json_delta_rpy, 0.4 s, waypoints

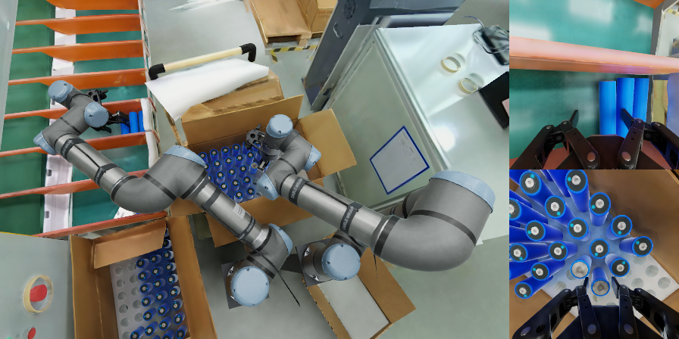R 436 -13 142, 0 0 -100, 76 -65 0, 50. L 759 580 51, 6 -25 -97, 4 -97 25, 88. Camera 96 220 1083, 32 -18 -93, -23 -97 11

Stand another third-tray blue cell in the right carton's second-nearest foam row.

{"right": {"position": {"x": 0.2, "y": 0.5, "z": 47.7}, "rotation": {"roll": 0.2, "pitch": -0.1, "yaw": 0.0}, "grip": 0.58}, "left": {"position": {"x": 0.0, "y": 0.0, "z": -0.1}}}
